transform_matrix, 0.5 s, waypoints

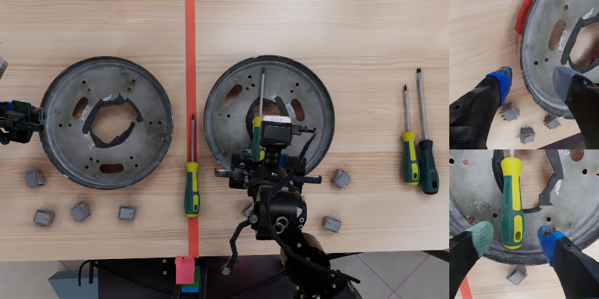R 281 -131 106, 34 -4 -94, -10 -99 1, 46. L 365 260 115, 20 -27 -94, -20 -95 23, 39. Camera 296 -39 808, 0 -4 -100, -2 -100 4
right matrix: 0.935 -0.101 0.340 0.281 -0.092 -0.995 -0.042 -0.131 0.342 0.008 -0.940 0.106; gripper: 0.046
left matrix: 0.959 -0.205 0.196 0.365 -0.148 -0.951 -0.270 0.260 0.242 0.230 -0.943 0.115; gripper: 0.039

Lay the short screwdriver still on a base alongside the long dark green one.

right matrix: 0.936 -0.102 0.337 0.287 -0.096 -0.995 -0.035 -0.126 0.339 0.000 -0.941 0.065; gripper: 0.041
left matrix: 0.960 -0.201 0.196 0.365 -0.145 -0.953 -0.267 0.260 0.241 0.228 -0.943 0.114; gripper: 0.038
